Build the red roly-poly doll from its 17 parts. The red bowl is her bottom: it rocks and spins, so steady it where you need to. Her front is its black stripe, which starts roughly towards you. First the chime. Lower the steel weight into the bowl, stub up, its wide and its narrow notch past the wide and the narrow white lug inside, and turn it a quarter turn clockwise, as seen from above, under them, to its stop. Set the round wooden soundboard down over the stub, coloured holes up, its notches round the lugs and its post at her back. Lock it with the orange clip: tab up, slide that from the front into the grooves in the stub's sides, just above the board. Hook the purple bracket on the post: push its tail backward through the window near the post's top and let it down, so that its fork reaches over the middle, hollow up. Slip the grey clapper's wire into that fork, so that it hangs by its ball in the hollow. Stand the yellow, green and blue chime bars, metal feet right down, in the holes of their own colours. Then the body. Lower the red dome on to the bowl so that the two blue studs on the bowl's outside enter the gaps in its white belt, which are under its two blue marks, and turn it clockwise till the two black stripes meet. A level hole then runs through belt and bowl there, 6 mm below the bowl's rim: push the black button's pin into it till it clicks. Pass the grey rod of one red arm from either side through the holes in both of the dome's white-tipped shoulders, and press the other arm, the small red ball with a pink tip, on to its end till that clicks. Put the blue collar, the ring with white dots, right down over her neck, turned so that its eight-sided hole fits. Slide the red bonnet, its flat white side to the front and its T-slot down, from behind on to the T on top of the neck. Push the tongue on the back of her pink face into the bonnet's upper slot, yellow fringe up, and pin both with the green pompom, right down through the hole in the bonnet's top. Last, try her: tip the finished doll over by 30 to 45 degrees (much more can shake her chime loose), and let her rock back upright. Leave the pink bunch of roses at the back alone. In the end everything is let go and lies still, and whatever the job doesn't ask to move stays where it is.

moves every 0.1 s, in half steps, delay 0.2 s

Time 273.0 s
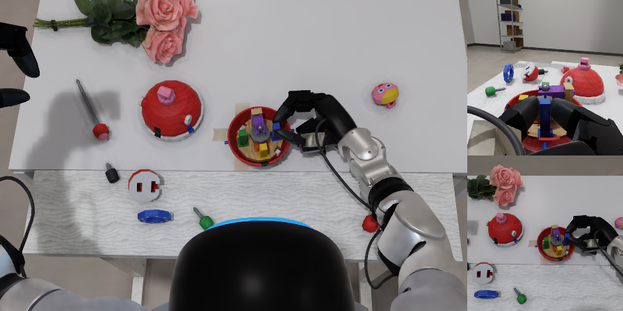C569 R505693337401503484484496599009e544664286 L431632328560580496539475589017e422638273

R500500500500500500494
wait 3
R500500500500500500516
R500500500500500500516
R507500499500500500512
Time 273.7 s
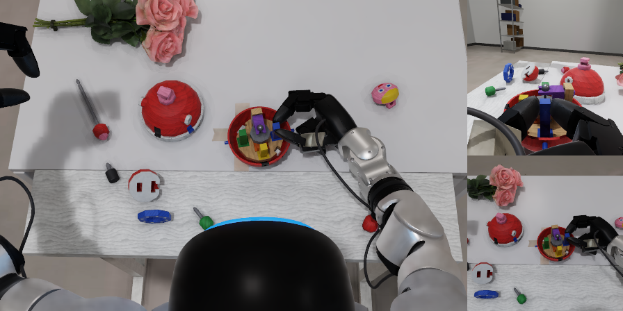C569 R505693337401503484484496599009e544664286 L431632328560580496539475589017e422638273

R512498500500498500508
R518498501502498501506
R520498502501498503506
R520496505501500503505
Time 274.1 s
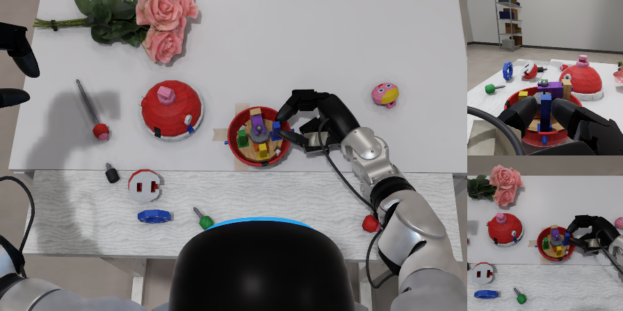C569 R506694337401504484484497599014e544663286 L431632328560580496539475589017e422638273

R519494504501500503505
R516494504502500501505
R514494503503500502505
R512494502503500504505
